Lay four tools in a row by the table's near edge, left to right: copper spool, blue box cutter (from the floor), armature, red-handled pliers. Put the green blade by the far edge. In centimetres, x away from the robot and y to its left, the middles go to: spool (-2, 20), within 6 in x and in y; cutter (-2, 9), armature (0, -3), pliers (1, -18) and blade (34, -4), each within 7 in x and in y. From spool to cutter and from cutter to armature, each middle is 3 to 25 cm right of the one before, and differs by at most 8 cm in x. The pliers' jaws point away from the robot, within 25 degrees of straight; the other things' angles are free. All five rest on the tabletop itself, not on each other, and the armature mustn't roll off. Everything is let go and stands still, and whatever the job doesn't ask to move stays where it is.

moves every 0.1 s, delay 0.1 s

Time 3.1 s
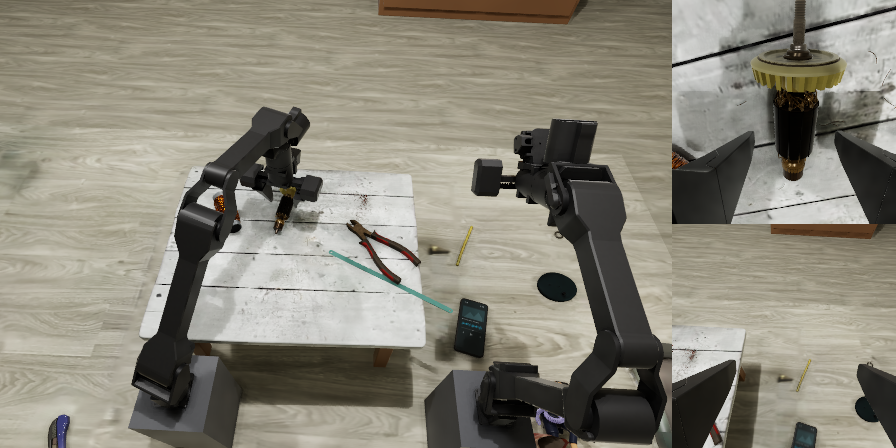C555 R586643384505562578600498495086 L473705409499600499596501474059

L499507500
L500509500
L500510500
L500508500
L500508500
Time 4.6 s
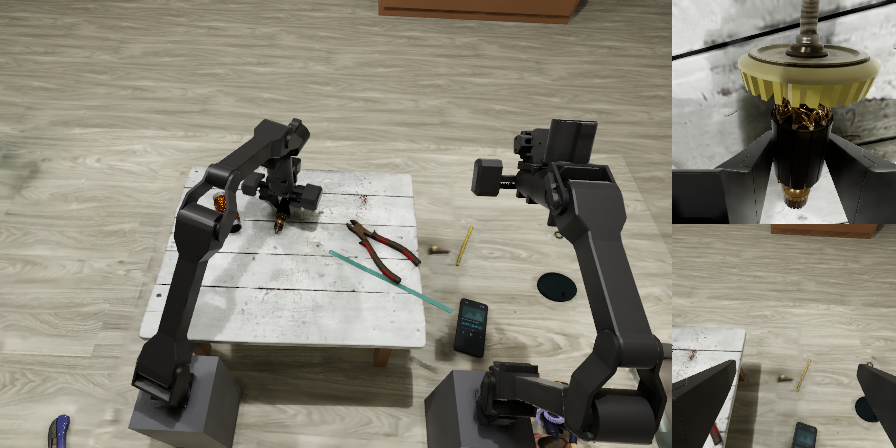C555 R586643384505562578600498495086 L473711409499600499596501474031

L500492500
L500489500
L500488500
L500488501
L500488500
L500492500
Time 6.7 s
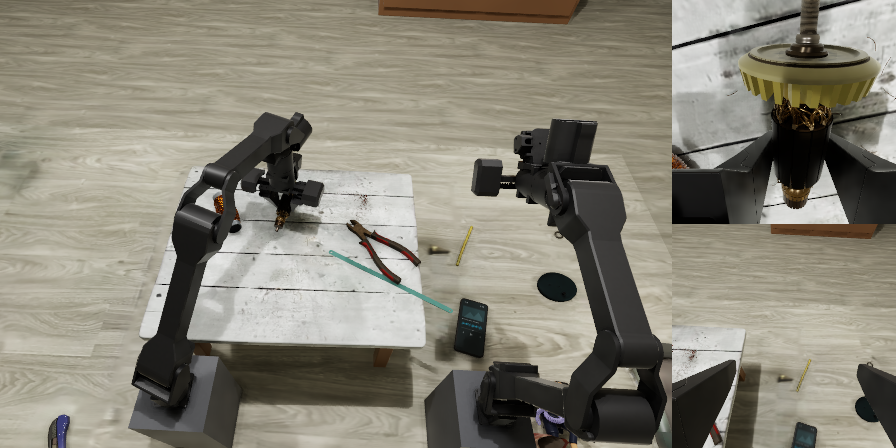C555 R586643384505562578600498495086 L475704404499600499597501476031

L510497468499496499490
L510497462500495500490
L508499458500495500490
L505501455500494500490
L502503453499494500490
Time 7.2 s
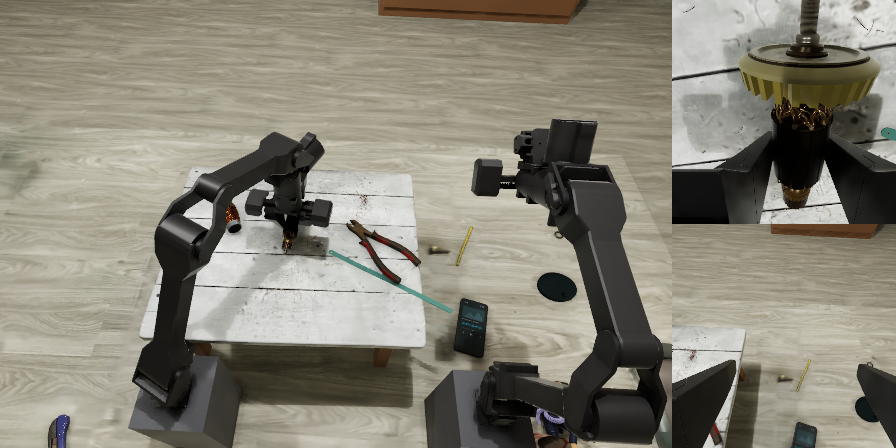C555 R586643384505562578600498495086 L479702385499600499599501483031

L500505453499495500490
L497506453500495500490
L494509455500495499490
L492510459499495500490
L491509465499496500490
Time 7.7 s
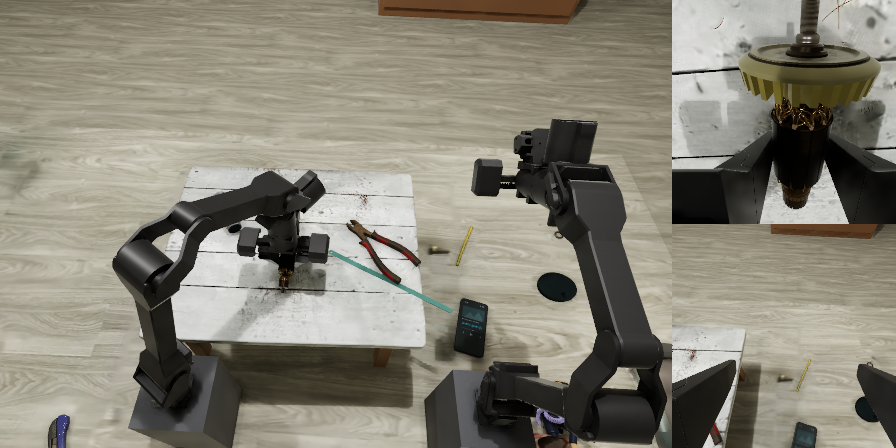C555 R586643384505562578600498495086 L477705362499600499600501492031

L492509471500497500490
L494507478
L496504487
L498501495
hold
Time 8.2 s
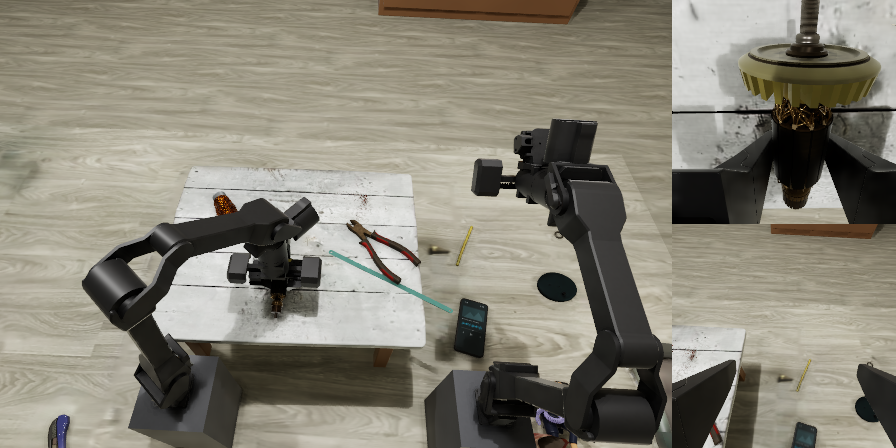C555 R586643384505562578600498495086 L474707353499600500600501495031

hold
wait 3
L500503500
L500504500
L500505500
L500505500
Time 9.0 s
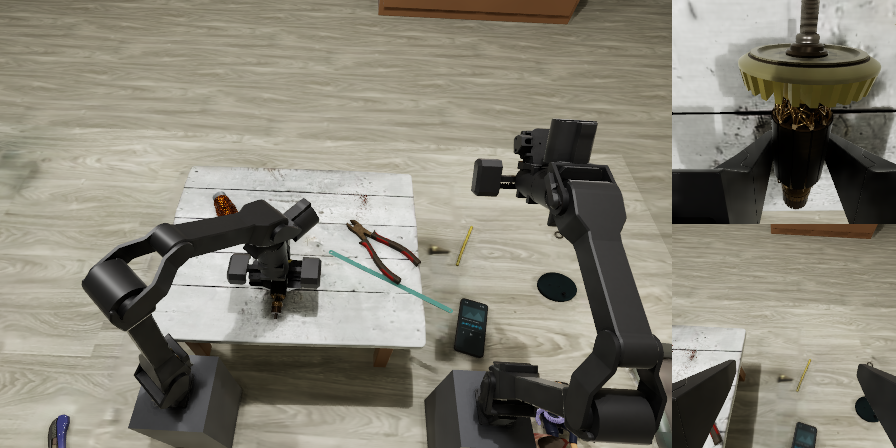C555 R586643384505562578600498495086 L474708353499600500600501495031

L500504500
L500504500
L500504500
L500505500
L500505500
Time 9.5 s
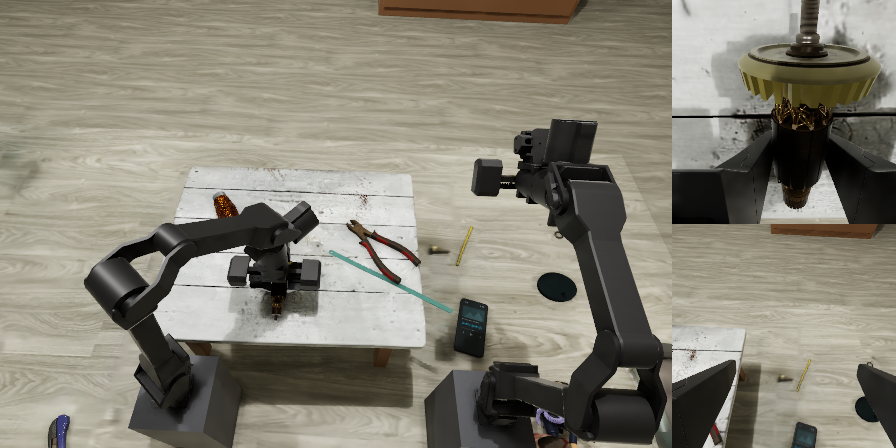C555 R586643384505562578600498495086 L474710353499600500600501495031

L500503500
hold
hold
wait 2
L500500500500499500526
L501500501500499500526
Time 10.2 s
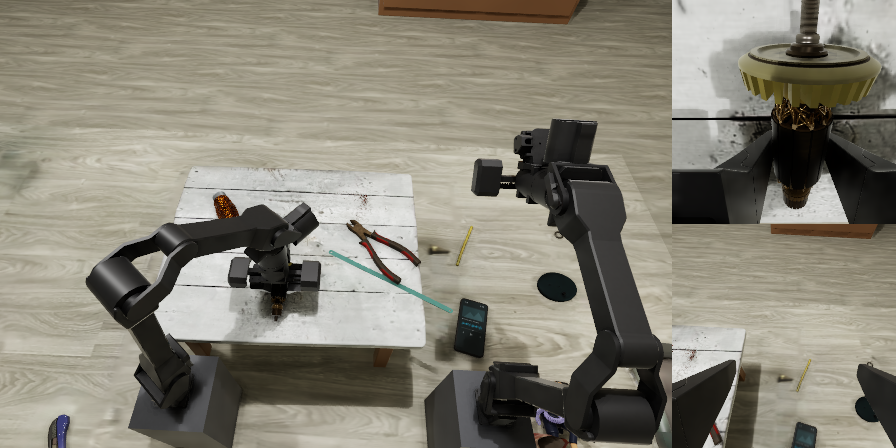C555 R586643384505562578600498495086 L474711353499600500600501495031

L501500501500500500525
L500500500500500500505
L499501499
hold
hold
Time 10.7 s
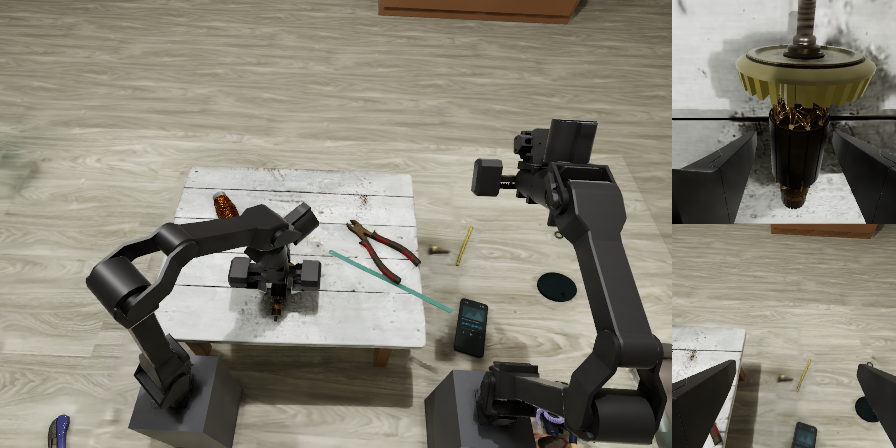C555 R586643384505562578600498495086 L474711353499600500600501496056

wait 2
L500495500
L500490500
L500487500
L500487500
L499487499
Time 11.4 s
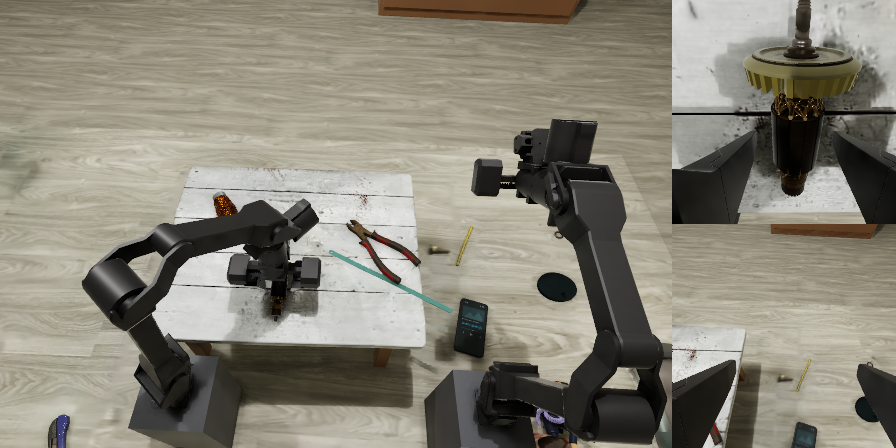C555 R586643384505562578600498495086 L474707353499600500600501496056

L500487499
L500487500
L500488500
L499488500
L499487500
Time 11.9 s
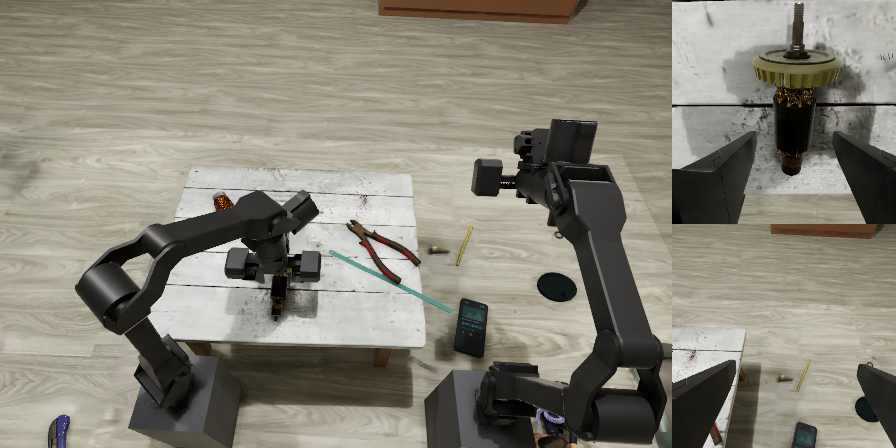C555 R586643384505562578600498495086 L474700353499600500600501496056

L500487499
L500487499
L499493500
L499497500
hold
